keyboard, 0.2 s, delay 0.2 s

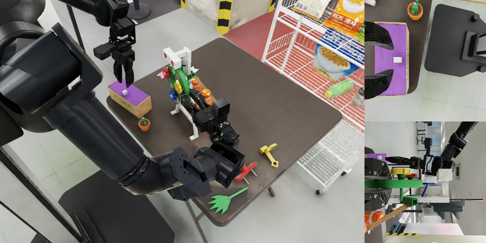R 10 714 706, -52 -2 86, 86 0 52, 16. L -251 843 885, -11 99 -13, -76 0 65, 45. Camera 820, 0 78 63, 100 0 0

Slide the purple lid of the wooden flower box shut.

R> d3 f1 w2 x16
